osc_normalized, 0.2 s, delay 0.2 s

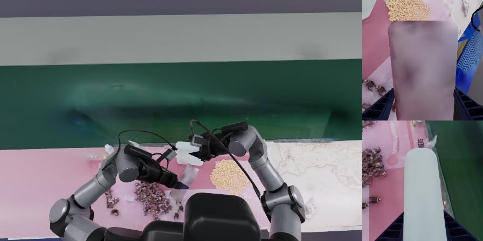R 422 34 201, 8 70 -71, 100 -3 8, 42. L 263 64 217, 0 -72 -69, -47 -61 64, 76. Camera 44 59 1234, 45 3 -89, 8 -100 1

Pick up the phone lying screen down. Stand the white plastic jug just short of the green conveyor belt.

[0.000, 0.006, -0.001, 0.003, -0.002, 0.000, -0.39, -0.001, -0.001, 0.002, 0.000, 0.000, 0.000, -0.06]
